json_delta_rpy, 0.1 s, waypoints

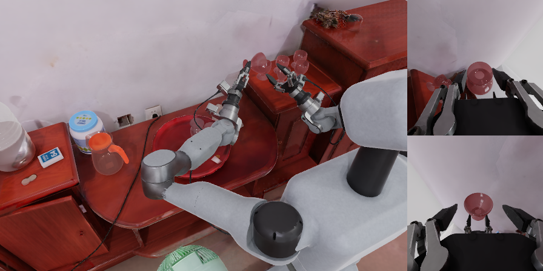R 605 -198 346, 77 46 45, 52 -3 -86, 99. L 640 -101 366, 61 -69 39, -52 3 86, 58. Camera -151 453 1053, 59 -27 -76, -42 -91 0

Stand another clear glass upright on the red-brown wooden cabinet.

{"right": {"position": {"x": 11.8, "y": 12.7, "z": 6.2}, "rotation": {"roll": 0.2, "pitch": 0.1, "yaw": 0.1}, "grip": 1.00}, "left": {"position": {"x": -0.1, "y": -0.3, "z": 1.2}, "rotation": {"roll": -0.1, "pitch": -0.1, "yaw": -0.1}, "grip": 0.40}}
